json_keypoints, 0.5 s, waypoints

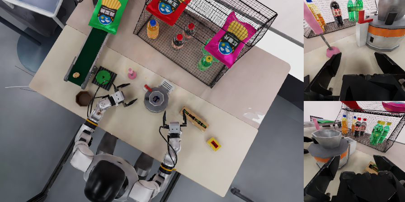R 364 -117 92, 86 45 -24, 49 -86 11, 82. L 360 125 32, 79 -54 -29, -58 -81 -8, 82. Camera 263 -42 1268, 8 4 -100, 47 -88 0
{"right": {"points": [260.7, -171.6, 120.5, 338.8, -73.1, 86.0, 388.6, -161.1, 97.6]}, "left": {"points": [264.9, 190.2, 67.4, 329.9, 84.2, 28.4, 389.2, 166.6, 36.1]}}

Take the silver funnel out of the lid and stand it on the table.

{"right": {"points": [327.6, -163.6, 189.0, 323.6, -47.8, 129.3, 417.6, -86.6, 134.7]}}
